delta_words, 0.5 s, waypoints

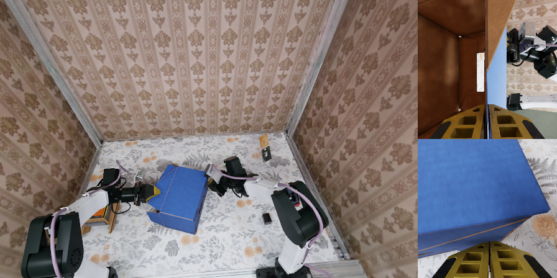R -2 807 456, -68 66 31, 41 1 91, 0. L -222 743 381, 92 31 23, 33 -94 -7, 3. Camera 896, -1 74 67, 100 1 0

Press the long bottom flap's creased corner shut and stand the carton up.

R left 1 up 3 ccw 1 tipleft 1 L right 2 near 1 tipaway 0 close 3
